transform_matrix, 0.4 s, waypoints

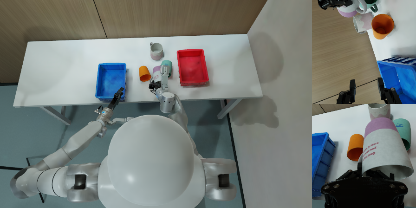R 527 -14 150, 75 22 -62, 8 -96 -25, 6. L 460 173 172, 89 -39 -25, -17 23 -96, 39. Camera -7 -14 1184, 36 -1 -93, -2 -100 0
right matrix: 0.658 0.076 0.749 0.527 -0.142 -0.965 0.222 -0.014 0.740 -0.252 -0.624 0.150; gripper: 0.006
left matrix: -0.429 -0.168 0.888 0.460 -0.893 0.229 -0.388 0.173 -0.139 -0.959 -0.248 0.172; gripper: 0.039

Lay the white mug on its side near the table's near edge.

right matrix: 0.674 0.114 0.730 0.503 -0.113 -0.960 0.255 0.024 0.730 -0.255 -0.634 0.079; gripper: 0.000
left gripper: 0.037
